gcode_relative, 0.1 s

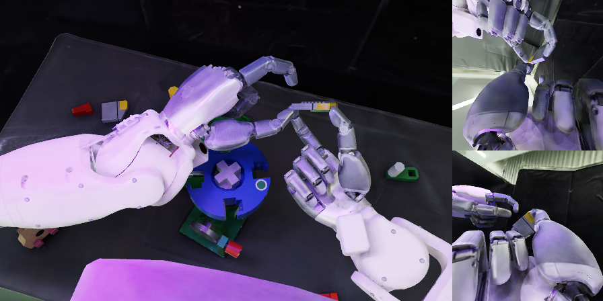R 457 -52 334, 49 49 73, -22 -73 64, 55, tips -51 -61 202, -49 -128 203, -21 -75 99, -2 -79 92, 15 -87 82. L 466 -15 353, 31 -92 -24, 86 17 47, 29, tips -46 78 197, -45 117 199, -20 75 102, 0 77 96, 19 83 84. Camera 187 3 796, 38 9 -92, 24 -97 0

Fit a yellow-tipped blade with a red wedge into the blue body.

T1 G91 G1 X0.6 Y1.1 Z-0.1 A0.5 B0.8 C0.2 S11.8
T2 G91 G1 X-0.1 Y0.2 Z-1.0 A0.0 B0.0 C0.0 S29.1
